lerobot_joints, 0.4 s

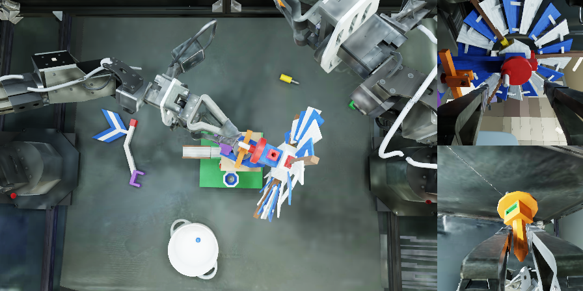R joints -13 -18 21 -81 37 160, 217 -63 399, 76 64 -14, 7 -29 -96, 13. L joints 28 3 30 69 -58 -144, 54 -16 271, -40 -91 -4, 1 -5 100, 59. Camera 2 -4 694, 9 2 -100, 1 -100 -2
{"right_j1.pos": -13.4, "right_j2.pos": -17.6, "right_j3.pos": 20.8, "right_j4.pos": -81.2, "right_j5.pos": 37.3, "right_j6.pos": 160.2, "right_grip.pos": 21, "left_j1.pos": 28.2, "left_j2.pos": 2.8, "left_j3.pos": 29.9, "left_j4.pos": 68.6, "left_j5.pos": -57.5, "left_j6.pos": -144.0, "left_grip.pos": 99}

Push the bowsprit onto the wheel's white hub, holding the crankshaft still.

{"right_j1.pos": -12.7, "right_j2.pos": -18.1, "right_j3.pos": 21.1, "right_j4.pos": -81.0, "right_j5.pos": 37.5, "right_j6.pos": 159.5, "right_grip.pos": 0, "left_j1.pos": 27.8, "left_j2.pos": 3.3, "left_j3.pos": 29.4, "left_j4.pos": 68.2, "left_j5.pos": -57.5, "left_j6.pos": -143.6, "left_grip.pos": 100}
